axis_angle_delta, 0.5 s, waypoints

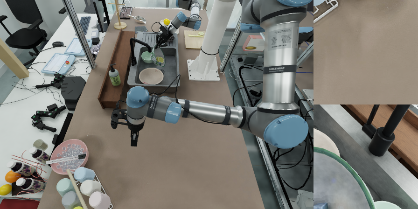R 420 -70 181, 64 24 -73, 64 -69 34, 7. L 493 788 275, 13 2 -99, 3 -100 -1, 87. Camera 378 1117 1003, 2 -58 -81, -100 -4 1

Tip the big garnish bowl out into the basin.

right position: -1.1 2.0 2.0; rotation: -0.42 -0.72 0.56 30.2; gripper: 0.0
